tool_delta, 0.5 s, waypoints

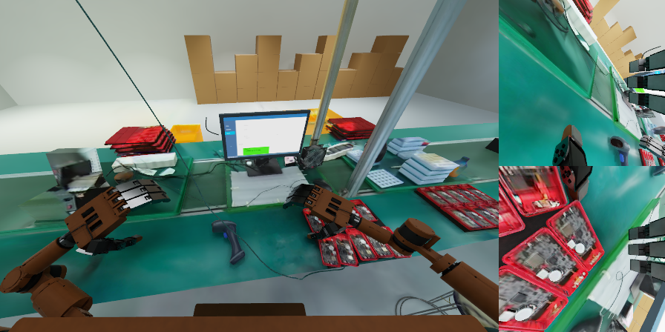R 267 644 410, 3 100 3, 2 3 -100, 114, tips -143 -28 144, -226 -162 111, -203 -194 107, -177 -221 93. L -427 556 355, 1 94 33, -1 -33 94, 121, tips -132 38 143, -217 178 106, -191 208 105, -162 233 93. Base. Camera 672, 0 61 79, 100 0 0

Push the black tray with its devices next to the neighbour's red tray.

R534495501500500501500t500500500i501500501m501500501r501501501 L500500500i500500500m500500500r500500500 B500500500
